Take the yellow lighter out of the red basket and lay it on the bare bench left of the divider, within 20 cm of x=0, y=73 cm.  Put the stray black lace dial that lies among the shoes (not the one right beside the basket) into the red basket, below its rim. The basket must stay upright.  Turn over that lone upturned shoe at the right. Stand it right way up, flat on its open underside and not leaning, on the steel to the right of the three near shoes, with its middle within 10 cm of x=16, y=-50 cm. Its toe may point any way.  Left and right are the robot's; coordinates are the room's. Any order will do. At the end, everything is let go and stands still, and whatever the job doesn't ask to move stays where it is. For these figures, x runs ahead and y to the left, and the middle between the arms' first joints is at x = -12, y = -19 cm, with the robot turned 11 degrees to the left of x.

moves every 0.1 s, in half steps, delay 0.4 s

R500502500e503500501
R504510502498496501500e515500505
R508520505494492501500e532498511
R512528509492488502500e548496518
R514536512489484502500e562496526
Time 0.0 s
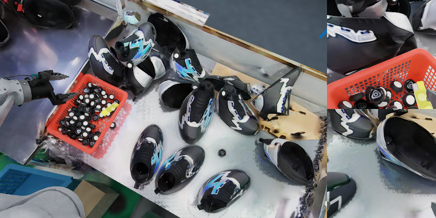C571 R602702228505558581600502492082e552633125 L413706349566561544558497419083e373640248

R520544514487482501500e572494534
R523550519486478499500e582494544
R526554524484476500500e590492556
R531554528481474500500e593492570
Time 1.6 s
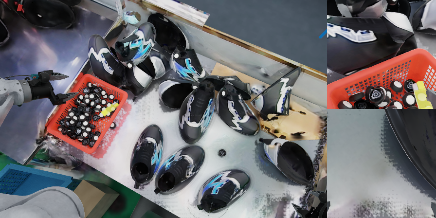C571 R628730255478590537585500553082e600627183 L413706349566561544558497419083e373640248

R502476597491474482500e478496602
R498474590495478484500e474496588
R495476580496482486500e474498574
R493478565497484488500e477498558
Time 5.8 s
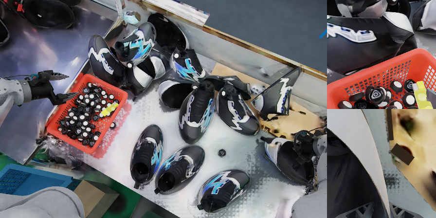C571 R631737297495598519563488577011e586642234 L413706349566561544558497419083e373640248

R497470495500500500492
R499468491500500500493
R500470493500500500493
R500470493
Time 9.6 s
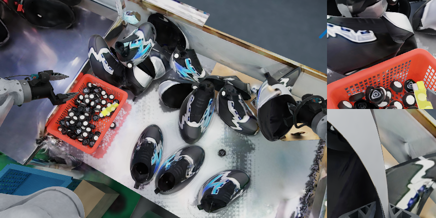C571 R605685327492572568594482530007e593602216 L413706349566561544558497419083e373640248

R470478462493534519493e489462470
R471488452490532518493e489464470
R469496444487530517493e489468470
R468502440486528515493e489472470
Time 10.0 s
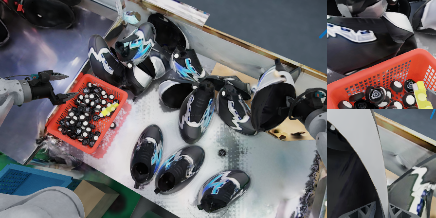C571 R599676325501570571600496502007e591594211 L413706349566561544558497419083e373640248

R467506438484524512493e490474471
R468508435481520511493e489478474
R468508440483518510493e490480476
R472508447486516508493e492484479
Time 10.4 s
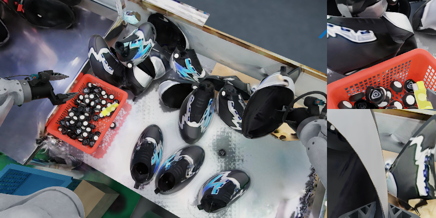C571 R594675315508577563597508478007e589588205 L413706349566561544558497419083e373640248

R475508454488510507493e494488483
R481506465490506506493e494492487
R489504478495504503493e498496492
R495502491e498498497
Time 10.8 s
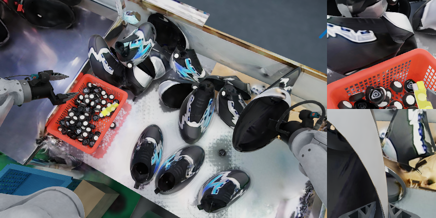C571 R589677303510584553593511465007e587584201 L413706349566561544558497419083e373640248

hold
hold
hold
hold
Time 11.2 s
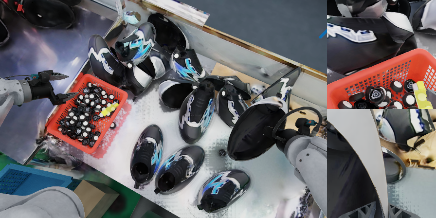C571 R586679297510587548591512460007e587583199 L413706349566561544558497419083e373640248

L503500501e500502500
L509502506501496497500e502506499
L518506510504494495500e503512498
L530510515505490492500e504520495
L542512519504488488500e507528496
L554512524505486485500e509534499
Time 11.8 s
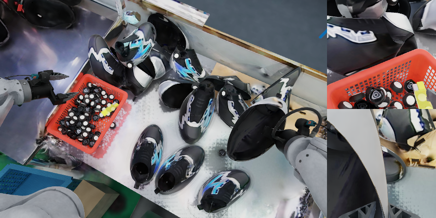C571 R586679297510587548591512460007e587583199 L413706350565560545559497419083e373641248

L566512528507484484500e512540500
L582510528506484482500e515546502
L598508527504484479500e520550506
L613502528503484477500e526554512
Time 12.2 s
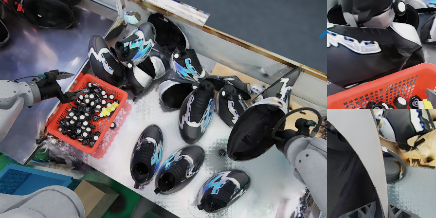C571 R586679297510587548591512460007e587583199 L420708354565554554566496425083e375646247

L629496525502484476500e529556517
L645486520501486474500e535558523
L659478512499488475500e542558531
L671466504499492475500e547556539
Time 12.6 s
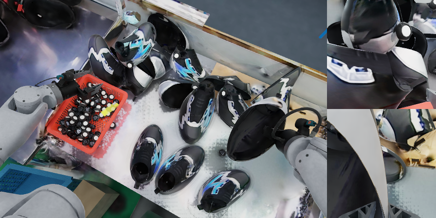C571 R586679297510587548591512460007e587583199 L438710360563544564574489434083e379655249

L684454492497496476500e554552547
L690442479495500477500e559546555
L694430462495504480500e562538561
L690422446496506486500e567528565
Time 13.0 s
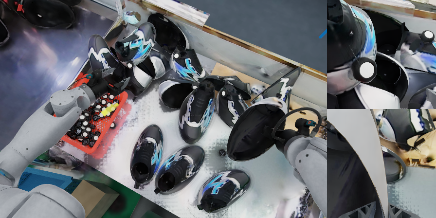C571 R586679297510587548591512460007e587583199 L467707364562534571578476443083e387666255

L684416429498510489500e569520568
L670414414499514494500e570510570
L654416403501516497500e571498571
L637416394503518501500e570488570
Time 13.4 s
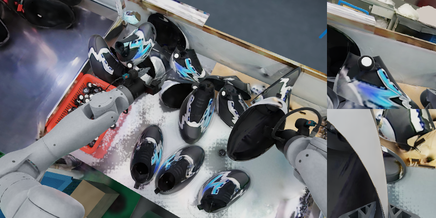C571 R586679297510587548591512460007e587583199 L503696358565529570576464445083e398673266

L615424389506518506500e568480566
L593432388511518510500e564474564
L574444390513518513500e561468559
L556456399514516515500e555462553
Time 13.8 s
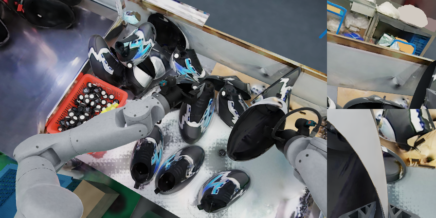C571 R586679297510587548591512460007e587583199 L530683342570530565571462441083e410674278

L539464409515514514500e550460547
L526472419515512514500e543460540
L515480432515510514500e539462533
L509486445514508512500e533466527
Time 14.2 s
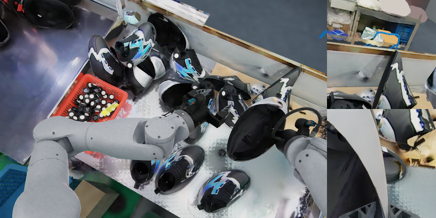C571 R586679297510587548591512460007e587583199 L548671319574532559567474431083e424668291

L503490458513506511500e524472521
L501492471510506508500e517480513
L501496483505504504500e510488508
L500498493e505494504
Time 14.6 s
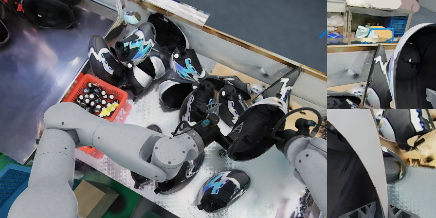C571 R586679297510587548591512460007e587583199 L551667306574534558565488425083e431662297

L501498495
L501498497
hold
hold
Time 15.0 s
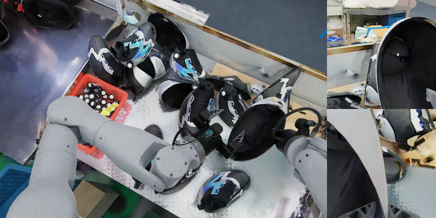C571 R586679297510587548591512460007e587583199 L551667302574534558564493423083e434658300

hold
L516516507501500502460
L531532516503500501460
L537540522503500501472
L534542522502498503491
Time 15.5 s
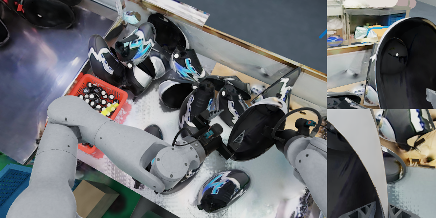C571 R586679297510587548591512460007e587583199 L551666302574534558564493423083e435658300

L522526513
L521516511
L522512517
L521510520
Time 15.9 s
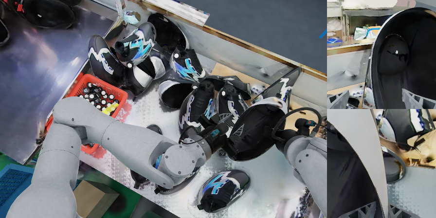C571 R586679297510587548591512460007e587583199 L557673306573533559564495423042e438659299

L518508515
L514506512
L511506510
L510504508
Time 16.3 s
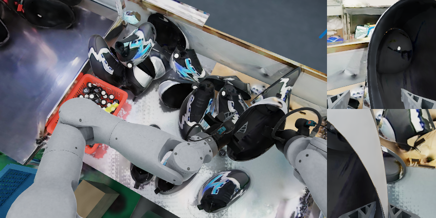C571 R586679297510587548591512460007e587583199 L561676309573534559564496423042e441660299

L510504508
L510502508
L510502508
L508502505
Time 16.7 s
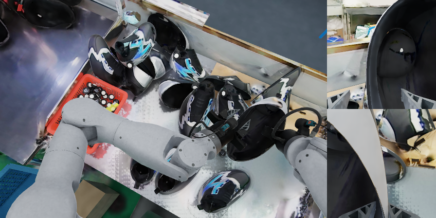C571 R586679297510587548591512460007e587583199 L564677310573534559564496423042e443660299

L504502502500500500460
L501500502500500500460
L501500502500500500474
L501500502500500500493
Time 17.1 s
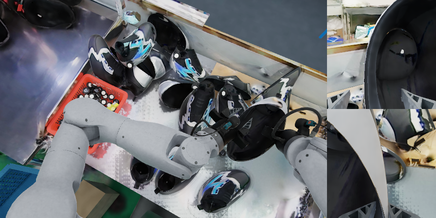C571 R586679297510587548591512460007e587583199 L565677312573534559564496423042e444660299

L500500500500500500493
L502500499500500500493
hold
hold
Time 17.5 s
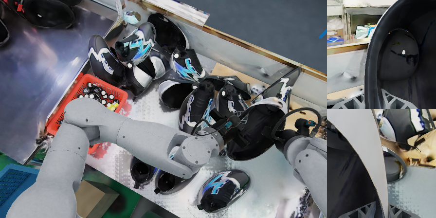C571 R586679297510587548591512460007e587583199 L565677312573534560564496424008e444660299

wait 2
R500498500500500500523
R500498500500500500523
R500500500500500500518 L499500498500502500494
L498500501500500500495
L496500505500500500495
L498500504
hold
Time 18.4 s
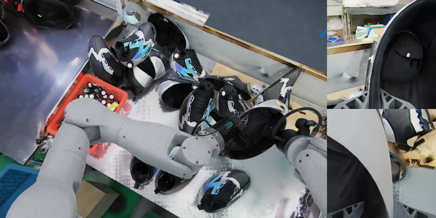C571 R586678297510587548591512460029e587583199 L566677311573534559564495423007e444660299

R500492496
R499484491
R497478488
R499478487
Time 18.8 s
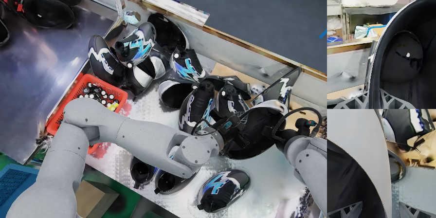C571 R586678297510587548591512460029e586583198 L565678312573534559564496423007e444660299

R499478487
R499478487
R497478488501500502540
R497478488501500502540
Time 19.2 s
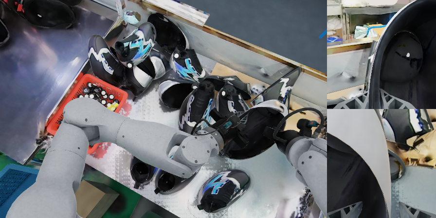C571 R585675295510587548591512460029e586582195 L565678312573534559564496423007e443660299

R496480486508500509540
R496480486516498518521
R495480484522498524509
R496478486525498527500
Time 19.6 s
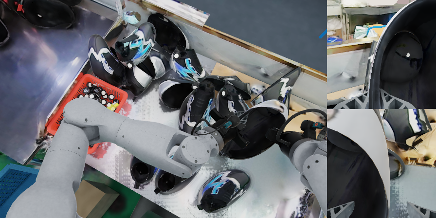C571 R585671293509587548591512460061e586582190 L565677312573534559564496423007e443660299

R493478485526498528500e528592415 L500500496489506493495
R493478488526498531500 L499498494477512486495
R489476490529498532500 L492498498474512483495
R494474490528498530500 L490498499473512482495
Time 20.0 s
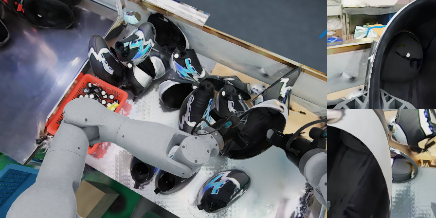C571 R584667290496580559589529465082e589591178 L565677312573534559564496423007e442660299

R489470490529496529500 L490500499473514482495
R497470490527498526500 L491500501474514483495
R502478485523500523500 L491502501474512483495
R502480485523498523500 L491502501474512483495
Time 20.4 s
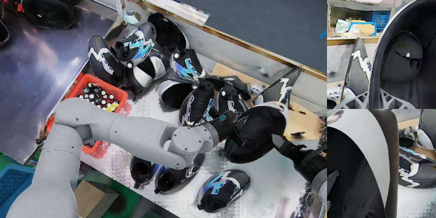C571 R583664288482569570582550473082e592604166 L566677310582534546555477420007e436660299

R503482482523498526500 L491502501474512483495
R502482485523498526500 L491500501474512483495
R503488489523498526500 L491502501474514483495
R500494493525498527500 L491504501474514483495
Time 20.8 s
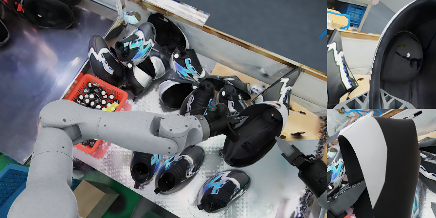C571 R580658285466546582569571489082e589605159 L565676308592529528539452422007e427661297

R498504501526498528500 L491504501471514483495
R498514508526496531500 L492504498471514483495
R498520513521496527500 L492504498472512484495
R497522514515498521500 L492506498476512487495
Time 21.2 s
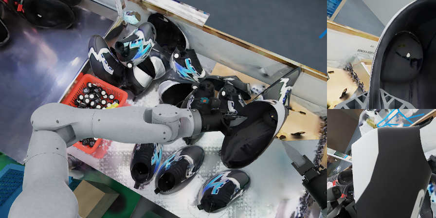C571 R580654283458523588555584505082e590608159 L563674307597520512523433429007e422662295

R497514511511498514500 L496506500483508491495
R496514509510498513500 L497506499485508490495
R497514511511498514500 L499500494484510489495
R497516511511498514500 L498504497483508491495
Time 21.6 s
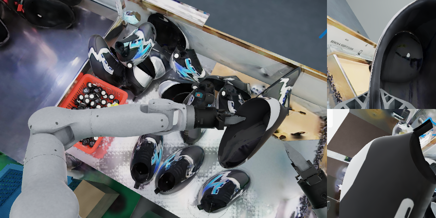C571 R580656285454501589539590519082e594618161 L562673305600508499506418443007e421664293

R498512508506500510500 L498502497487506494495
R499510505505500509500 L500502496490506495495
R499508505508500509500 L500502496489506493495
R498510508508500509500 L500502496486506492495
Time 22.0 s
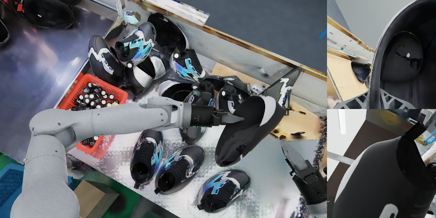C571 R580658286453492588532591526082e595625164 L561673305600502493498413451007e421665292

R497510507506498510500 L498504497487506494495
R497510507507498508500 L498502497490506495495
R497510507507498508500 L500502496490506495495
R497508507506500510500 L500502496490506495495
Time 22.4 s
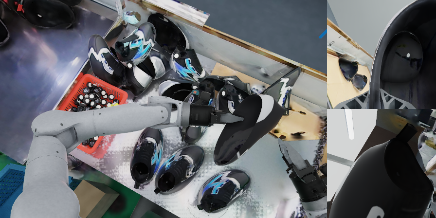C571 R580660288453483587526591531082e596632166 L561673304599495489490409459007e422666292

R499510505505500509500 L500502496490506495495
R499510505505498509500 L500502496490506495495
R499510505507498508500 L500502496489506493495
R497508507507498508500 L500502496490504495495
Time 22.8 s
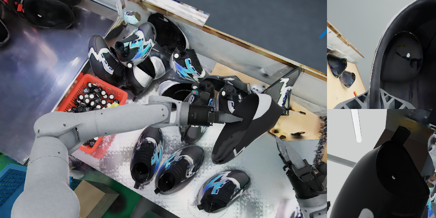C571 R580661289454477585521591536082e596637168 L560673304598489485485407466007e423668291

R496506505503500505500 L499502494485508490495
R498502504 L498498492479514485495
L500504496480510491495
L501506497491504496495
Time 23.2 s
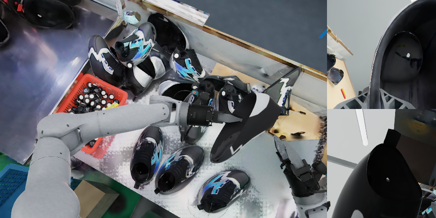C571 R580662289454471584517590540082e596642169 L560672303597484483480406473007e425669290

L501504495
L502504496
L501504495
L502504496
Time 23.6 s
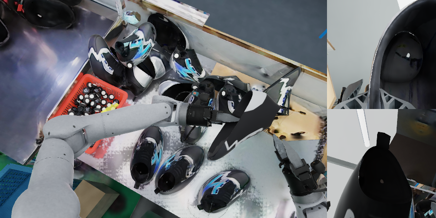C571 R580662290454470584516590541082e596643170 L559671303594475479471405485007e427671290

L501504497
hold
hold
hold
R494498509
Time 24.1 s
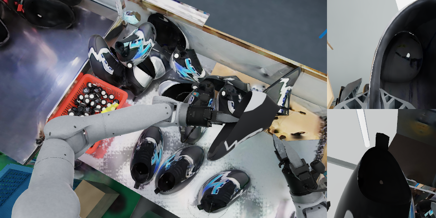C571 R580662290455470584516590541082e595644170 L559672302594474479471406485007e427671290

R488492519503500501500
R484486524
R487486524
R487486522
R488486519503498498500
R489488516
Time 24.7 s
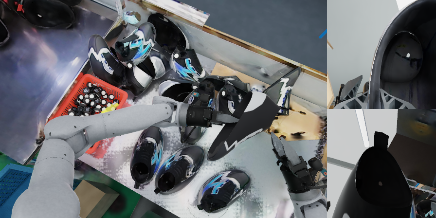C571 R578662293455470584515590541082e595645171 L559672302594474479471405485007e427671290

R493490516
R495492515
R494490513
R493492511
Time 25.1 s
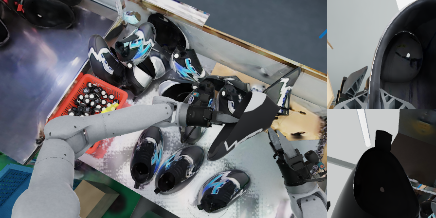C571 R576660297454469583515590542082e595648173 L559672302594474479471405485007e427671290

R493492511
R495492510
R495492508
R495492508
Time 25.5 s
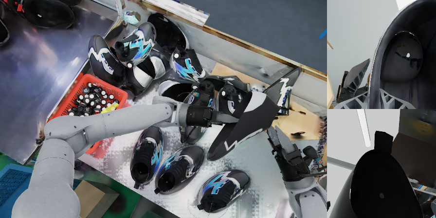C571 R574659299454469583515590542082e595649175 L559672302594474479471405485007e427671290

R495494508503500498500
R497492507
R498494508
R498494508
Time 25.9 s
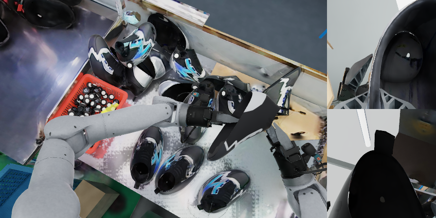C571 R573658301454469583515590542082e595650176 L559672302594474479471405485007e427671290

R498494508
R500494507
R497494507
R497494507
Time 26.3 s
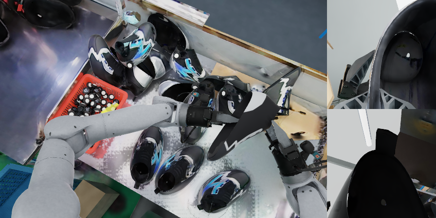C571 R572658302453469583516589543082e595651177 L559672302594474479471405485007e427671290

R497494507
R499494505502500499460
R499496503502500499460
R503498501502500499460
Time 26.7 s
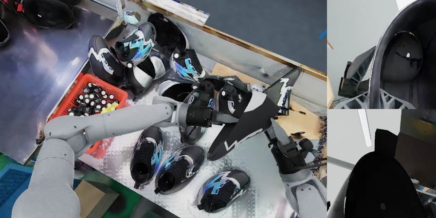C571 R572657304453469583516589543082e595652177 L559672302594474479471405485007e427671290

R503496501502500499460
R503496501502500499460
hold
hold
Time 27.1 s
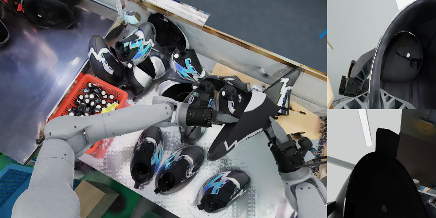C571 R571657304453468582516589543073e595653178 L559672302594474479471405485007e427671290

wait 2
L502500499500500500531
L502500499500500500531
L500500500500500500522
L500500500500500500505
hold
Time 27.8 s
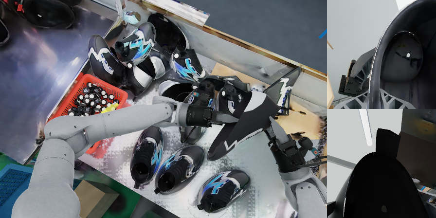C571 R571656304453468582516588544072e595653178 L559672302594474479471406486014e427671290

hold
hold
L473506505500500500508
L451510511500500500508
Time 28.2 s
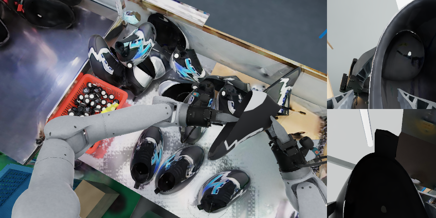C571 R572656305453468582516588544071e595653178 L559672302594474479471405486036e427671290

L445512517499498503505
L470506511
L461478512
L441456515
L454468516
L484490508
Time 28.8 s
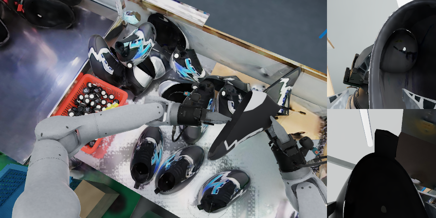C571 R572656304453468582516588544071e595653178 L551674304594475479472405486044e420669289

hold
hold
hold
hold
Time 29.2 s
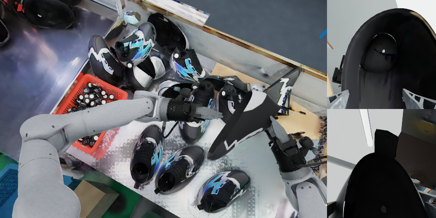C571 R572656304453468582516588544071e595653178 L544668305594475479471405486044e414666289

R505506497497502499490e501496495
R520524486495508499490e501488483
R542546472490514495490e500478469
R559568458483518491490e501466460
R574582441477522488490e502452452
R583594424473524486490e501436451
R586598411470524481490e502422457
